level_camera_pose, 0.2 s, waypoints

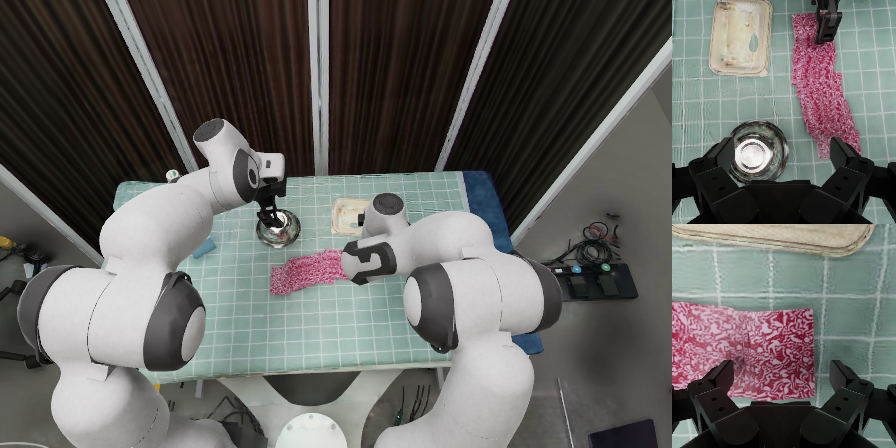R 119 1167 517, -3 100 -1, 100 3 5, 85. L -126 985 588, 35 94 0, 1 0 -100, 85. Camera 1189, 1 87 49, 100 -2 0
R530792379497600499600503505085 L468746397535594500501500400085

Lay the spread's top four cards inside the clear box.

R530792380497600500600503505085 L468747397535594500500499400085
